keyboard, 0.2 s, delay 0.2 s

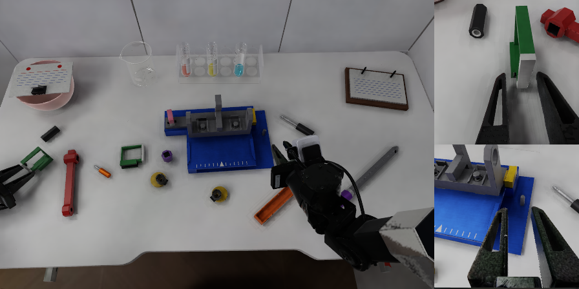R 137 584 293, -27 35 90, 96 0 29, 20. L -456 673 273, 59 33 74, 78 0 -62, 26. Camera 696, 0 89 46, 100 0 0

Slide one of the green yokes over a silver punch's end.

L> d1 f1 w1 x26
